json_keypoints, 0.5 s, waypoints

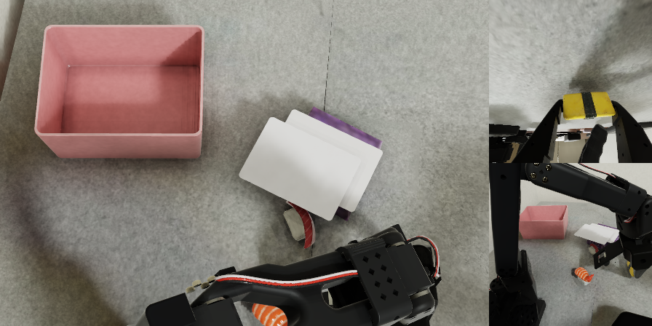R 122 -214 23, 10 -18 -98, 98 16 7, 42. Camera -24 -98 675, 35 3 -94, 10 -100 0
{"arm": {"points": [109.6, -192.3, 140.7, 91.4, -219.5, 21.2, 152.5, -209.3, 25.7]}}

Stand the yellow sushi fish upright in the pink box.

{"arm": {"points": [103.7, -169.7, 142.5, 116.3, -204.5, 25.4, 151.9, -233.6, 49.4]}}
